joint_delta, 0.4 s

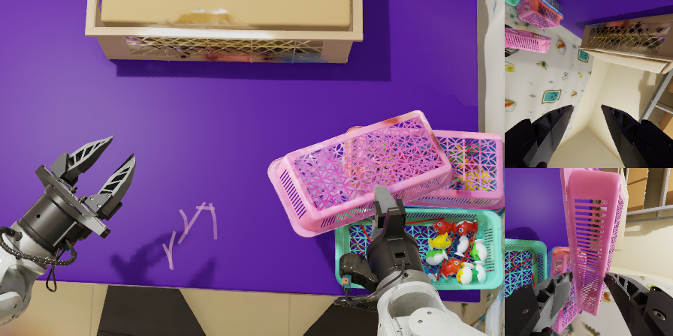R joints -85 -12 30 -132 -22 39 -5, 354 -197 198, 79 22 -57, 55 13 82, 51. L joints 101 -12 -40 -111 113 49 5, 357 189 278, 83 -55 5, 54 79 -29, 45. Camera 133 -36 1343, 21 3 -98, 15 -99 0

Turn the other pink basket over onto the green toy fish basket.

R372498523504511579378486 L508499490500501499502501
